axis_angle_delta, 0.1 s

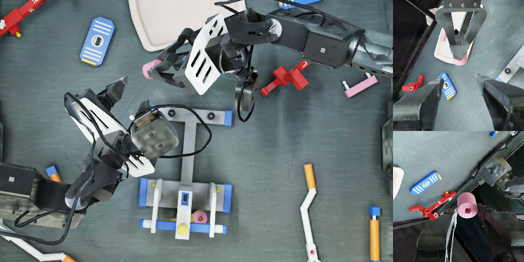R 131 57 172, -15 75 -64, -73 36 59, 25. L 84 93 197, 72 -28 -64, -66 -56 -50, 42. Camera 3 6 871, 3 -2 -100, 0 -100 2

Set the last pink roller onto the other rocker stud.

right position: 0.1 0.1 0.2; rotation: 0.96 -0.29 -0.03 0.3; gripper: 1.3
left position: 0.0 0.0 0.0; gripper: 4.2
